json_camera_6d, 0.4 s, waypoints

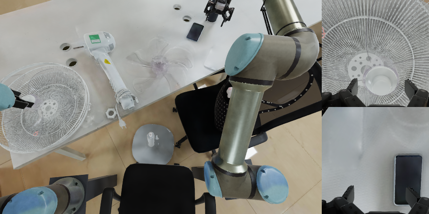R 309 -491 893, -4 36 93, -91 -39 11, 87. L -595 -32 674, 8 19 98, -81 -56 18, 81. Camera 767, 4 -36 -93
{"right": {"position": [0.309, -0.491, 0.893], "rotation": [-0.409, 0.846, -0.341, -0.912, -0.395, 0.114], "gripper": 0.087}, "left": {"position": [-0.595, -0.032, 0.674], "rotation": [-0.579, 0.808, -0.111, -0.811, -0.557, 0.180], "gripper": 0.081}}

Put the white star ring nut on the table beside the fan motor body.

{"right": {"position": [0.309, -0.491, 0.893], "rotation": [-0.409, 0.846, -0.340, -0.912, -0.395, 0.114], "gripper": 0.088}, "left": {"position": [-0.591, -0.039, 0.655], "rotation": [-0.583, 0.805, -0.112, -0.808, -0.561, 0.180], "gripper": 0.080}}
